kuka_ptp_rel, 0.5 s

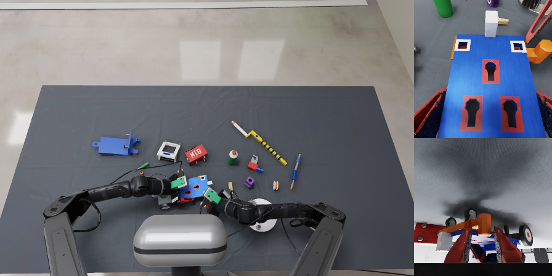R joints 3 137 -46 -69 -59 46, 348 -66 55, 41 56 -72, -81 59 -1, 32. L joints -9 148 -75 22 29 11, 405 16 46, 12 -78 -62, -99 -17 2, 86. Camera 65 -30 1208, 45 -3 -89, -3 -100 2

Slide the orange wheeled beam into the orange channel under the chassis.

R: PTP_REL {A1 0.62, A2 -1.81, A3 2.56, A4 0.40, A5 -0.72, A6 0.35}
R: GRIP(33.5)
L: PTP_REL {A1 0.14, A2 0.23, A3 -0.40, A4 -0.79, A5 -0.16, A6 1.08}
L: GRIP(45.1)
